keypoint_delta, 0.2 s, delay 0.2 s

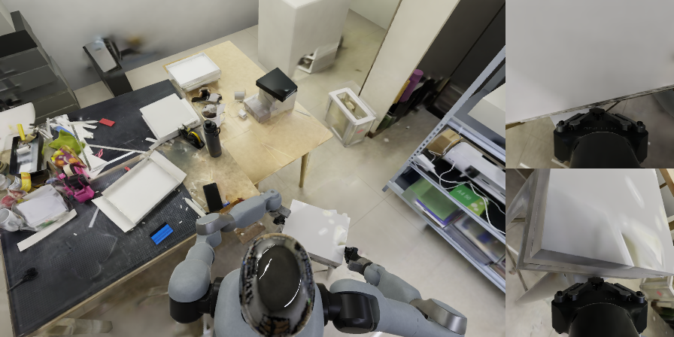R 484 1433 427, -17 72 67, 29 -61 73, 0. L 174 1427 554, 31 95 -3, -55 15 -83, 0. Camera 1283, 0 84 55, 100 0 0

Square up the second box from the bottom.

R484486521482494499481494499 L523481487511496489510496490
